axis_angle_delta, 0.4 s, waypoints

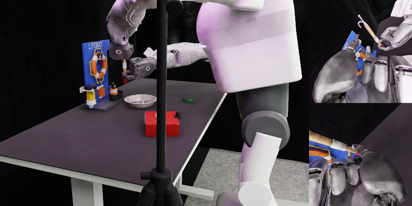R 569 -136 122, 98 -10 -15, -10 -99 2, 9, tips -44 -87 190, -44 -106 193, -28 -78 95, -8 -81 90, 11 -88 80. L 544 -23 261, 31 -95 -1, -14 -3 -99, 26, tips -49 81 190, -47 116 190, -28 84 91, -7 86 85, 10 93 75. Camera -27 1183 391, 30 -91 -28, -95 -31 0

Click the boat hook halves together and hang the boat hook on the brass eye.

right position: 0.2 -0.3 -0.3; rotation: 0.66 0.43 -0.62 3.2; gripper: 0.0; thumb: 0.0 0.1 0.0; index: 0.0 0.0 0.0
left position: 0.0 0.0 0.0; gripper: 2.9; thumb: 0.0 0.0 0.0; index: 0.0 0.0 0.0; middle: 0.0 0.0 0.0
